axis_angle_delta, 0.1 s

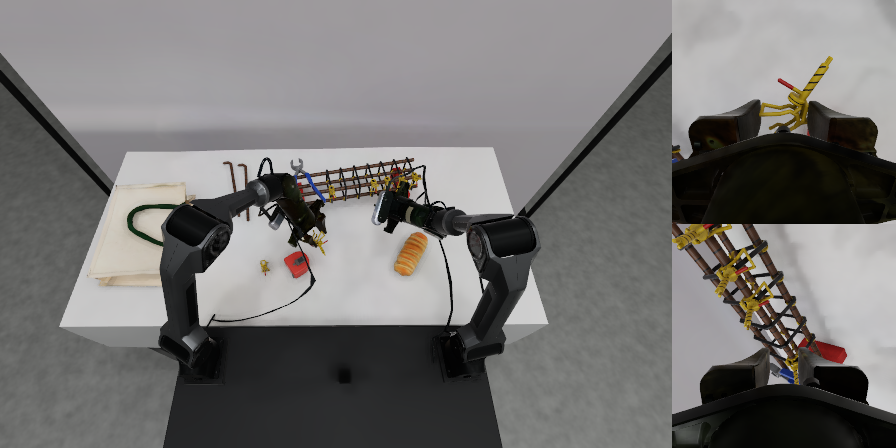R 408 -139 167, 66 50 -56, -74 31 -59, 24. L 307 42 140, -9 -37 -92, -85 51 -12, 42. Camera -161 3 1003, 51 -1 -86, -1 -100 1

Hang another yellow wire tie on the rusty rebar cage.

right position: -3.9 1.0 0.5; rotation: -0.32 -0.88 0.35 8.0; gripper: 2.5
left position: -0.5 -0.5 0.9; rotation: -0.81 0.51 -0.28 1.9; gripper: 3.6
